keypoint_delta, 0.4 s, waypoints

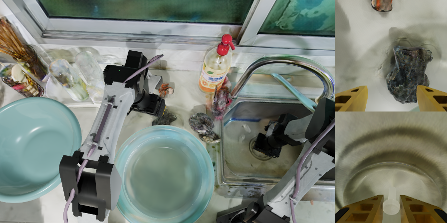R 417 942 196, -1 100 -1, 88 1 -47, 15. L -49 679 280, 29 95 6, 91 -26 -32, 48. Camera 754, 1 93 37, 100 -1 0

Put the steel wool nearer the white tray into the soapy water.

R499500500515500493489500507 L535493513475524518408490523
